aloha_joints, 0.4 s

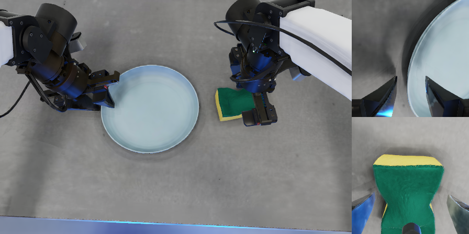R joints 27 121 93 -60 0 105, 366 -123 26, -2 0 -100, -98 -19 2, 85. L joints -12 108 69 -44 22 -16, 337 162 30, 0 -40 -92, 6 -92 40, 34. Camera 69 -2 606, 40 3 -92, 7 -100 0
[-0.213, 1.890, 1.211, -0.772, 0.389, -0.279, 0.40, 0.476, 2.118, 1.621, -1.053, 0.004, 1.837, 1.00]

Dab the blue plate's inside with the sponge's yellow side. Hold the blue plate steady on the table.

[-0.217, 1.898, 1.200, -0.749, 0.379, -0.292, 0.00, 0.477, 2.117, 1.603, -1.029, 0.008, 1.838, 0.35]
